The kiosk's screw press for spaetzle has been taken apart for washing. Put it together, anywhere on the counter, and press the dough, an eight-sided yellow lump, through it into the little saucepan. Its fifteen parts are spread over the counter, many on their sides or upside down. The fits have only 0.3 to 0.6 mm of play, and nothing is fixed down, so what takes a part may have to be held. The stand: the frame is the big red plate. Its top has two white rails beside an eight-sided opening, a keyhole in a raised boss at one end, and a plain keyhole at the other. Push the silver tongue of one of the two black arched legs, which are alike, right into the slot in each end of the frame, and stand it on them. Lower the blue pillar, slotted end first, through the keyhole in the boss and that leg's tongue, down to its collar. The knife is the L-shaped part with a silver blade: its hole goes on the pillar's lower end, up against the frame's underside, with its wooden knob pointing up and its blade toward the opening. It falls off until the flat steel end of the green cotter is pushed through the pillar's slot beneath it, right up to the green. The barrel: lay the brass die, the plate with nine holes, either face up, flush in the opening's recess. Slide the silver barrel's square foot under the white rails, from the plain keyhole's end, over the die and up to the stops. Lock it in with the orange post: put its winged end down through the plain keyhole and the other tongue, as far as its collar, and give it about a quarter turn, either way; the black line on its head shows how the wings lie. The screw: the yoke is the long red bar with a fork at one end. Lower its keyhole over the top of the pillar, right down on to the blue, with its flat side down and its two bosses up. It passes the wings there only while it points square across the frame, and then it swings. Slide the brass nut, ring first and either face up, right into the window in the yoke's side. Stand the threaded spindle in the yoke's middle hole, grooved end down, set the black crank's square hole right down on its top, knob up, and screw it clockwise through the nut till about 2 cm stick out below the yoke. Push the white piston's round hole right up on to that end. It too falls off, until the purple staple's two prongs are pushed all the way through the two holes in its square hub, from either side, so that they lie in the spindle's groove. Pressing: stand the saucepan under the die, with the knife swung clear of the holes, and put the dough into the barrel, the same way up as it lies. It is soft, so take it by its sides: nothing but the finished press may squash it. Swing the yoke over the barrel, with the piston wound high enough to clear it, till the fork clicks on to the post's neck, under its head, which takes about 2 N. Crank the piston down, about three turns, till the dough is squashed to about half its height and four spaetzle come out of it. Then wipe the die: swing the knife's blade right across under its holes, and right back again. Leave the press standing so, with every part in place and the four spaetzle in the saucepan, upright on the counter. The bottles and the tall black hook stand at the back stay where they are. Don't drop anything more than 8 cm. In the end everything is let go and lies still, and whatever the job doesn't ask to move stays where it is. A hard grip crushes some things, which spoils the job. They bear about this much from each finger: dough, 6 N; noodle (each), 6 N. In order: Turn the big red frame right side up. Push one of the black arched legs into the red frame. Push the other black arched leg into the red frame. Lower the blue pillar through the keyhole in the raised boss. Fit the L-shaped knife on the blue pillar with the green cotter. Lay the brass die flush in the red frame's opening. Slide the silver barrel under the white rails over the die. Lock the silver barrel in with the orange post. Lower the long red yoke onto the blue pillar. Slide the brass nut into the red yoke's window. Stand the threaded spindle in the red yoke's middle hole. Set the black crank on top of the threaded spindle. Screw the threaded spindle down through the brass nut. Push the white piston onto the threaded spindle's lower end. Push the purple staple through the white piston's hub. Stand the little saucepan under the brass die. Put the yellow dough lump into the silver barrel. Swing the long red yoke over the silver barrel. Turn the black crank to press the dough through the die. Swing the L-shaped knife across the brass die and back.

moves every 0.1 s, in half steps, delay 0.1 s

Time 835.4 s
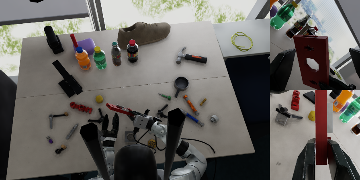C563 R490739342423526558536443574014e560730284 L472726335508482598560423481074e463741245

R534530525593492459490
R534530523591492459490
R535530519585492460490
R531526518579494464490
